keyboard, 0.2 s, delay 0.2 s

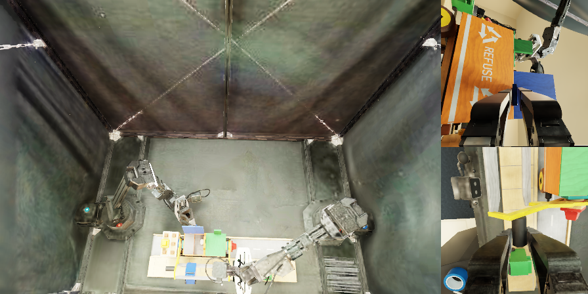R 56 1061 6, -25 97 1, 3 0 100, 16. L -110 1095 173, 63 -33 -70, 1 -90 44, 6. Camera 1240, 0 90 44, 100 0 0

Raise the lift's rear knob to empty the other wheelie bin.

R> f12 s4 x16 L> x6
